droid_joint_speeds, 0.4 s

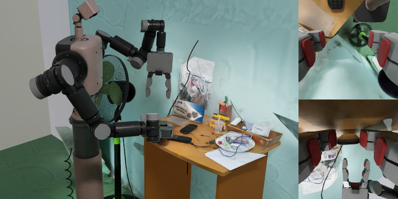R joints -65 102 -116 57 75 -60 -86, 408 102 19, 3 96 -28, -100 4 3, 51. L joints -153 -99 128 -92 -53 141 19, 370 280 136, -4 1 -100, -100 4 4, 106. Camera 530 -1713 842, -10 93 -34, 99 11 0

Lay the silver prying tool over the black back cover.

[0.00, 0.00, 0.00, 0.00, 0.01, 0.00, -0.01, 0.36, 0.00, 0.00, 0.00, 0.00, 0.00, 0.00, 0.00, 0.00]
